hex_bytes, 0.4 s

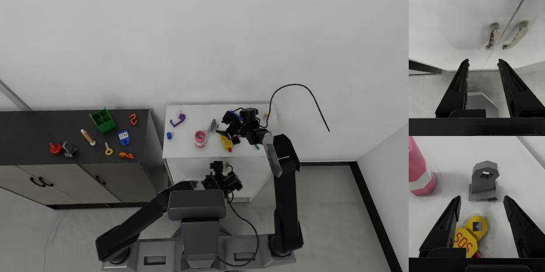R 86 896 594, -72 51 47, 50 -9 86, 58. L 63 1007 396, -1 68 73, 100 2 0, 37. Camera 958, 1 86 52, 100 -1 0

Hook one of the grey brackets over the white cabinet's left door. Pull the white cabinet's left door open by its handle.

8008008008008008007737DF8818AA8018337D2A84
